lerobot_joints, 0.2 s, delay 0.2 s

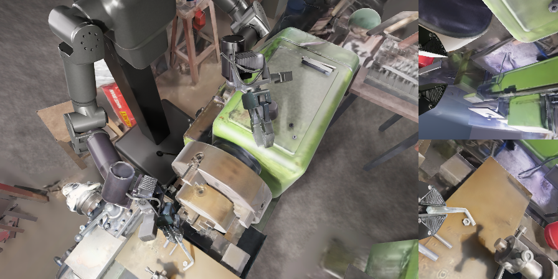R joints -9 -23 -15 -90 -73 49 -44, 524 -437 -154, 58 -15 -80, -62 -72 -31, 10. L joints -52 22 -59 -114 132 -43 58, 576 -65 130, 70 -48 -53, 52 -17 84, 39. Camera 661 -423 833, -28 33 -90, 76 65 0
{"right_j1.pos": -9.4, "right_j2.pos": -22.9, "right_j3.pos": -14.8, "right_j4.pos": -90.3, "right_j5.pos": -73.5, "right_j6.pos": 48.6, "right_j7.pos": -44.0, "right_grip.pos": 10, "left_j1.pos": -51.6, "left_j2.pos": 21.8, "left_j3.pos": -59.2, "left_j4.pos": -113.8, "left_j5.pos": 131.9, "left_j6.pos": -43.1, "left_j7.pos": 58.1, "left_grip.pos": 38}

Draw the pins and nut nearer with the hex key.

{"right_j1.pos": -5.2, "right_j2.pos": -21.7, "right_j3.pos": -17.5, "right_j4.pos": -96.2, "right_j5.pos": -75.4, "right_j6.pos": 50.2, "right_j7.pos": -46.7, "right_grip.pos": 0, "left_j1.pos": -51.6, "left_j2.pos": 21.8, "left_j3.pos": -59.2, "left_j4.pos": -113.8, "left_j5.pos": 131.9, "left_j6.pos": -43.1, "left_j7.pos": 58.1, "left_grip.pos": 39}
